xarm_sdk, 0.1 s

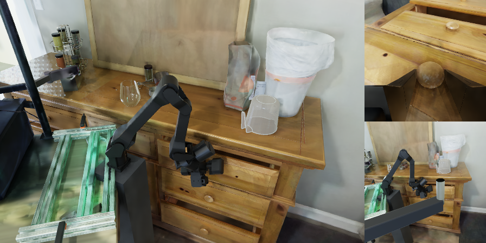R 229 -280 -180, 62 -31 -73, -4 91 -42, 42. Camera -513 -507 591, 75 36 -56, 43 -90 0
arm.set_servo_cartesian([229.4, -279.9, -180.1, -150.0, 33.1, -160.0])
arm.set_gripper_position(419)

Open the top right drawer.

arm.set_servo_cartesian([185.5, -281.5, -180.5, -151.2, 29.3, -162.6])
arm.set_gripper_position(0)
